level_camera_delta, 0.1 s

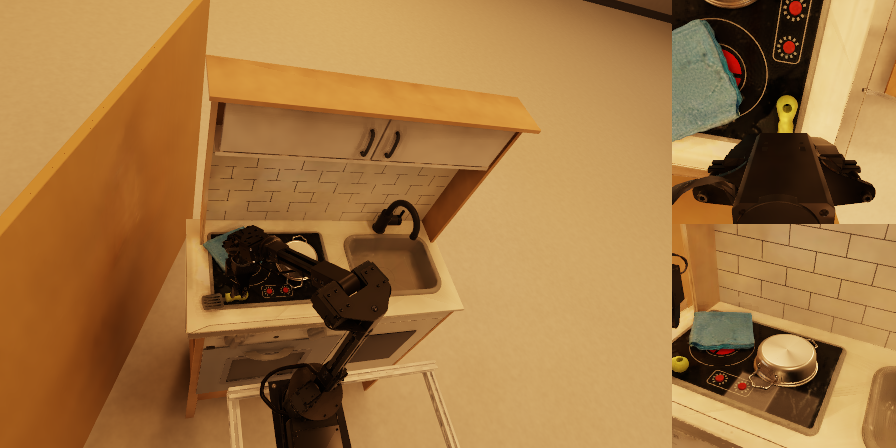R 28 778 453, 1 100 0, 40 0 -92, 41. Camera 843, 23 75 63, 96 -29 0

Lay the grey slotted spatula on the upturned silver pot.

R500524499501503500499
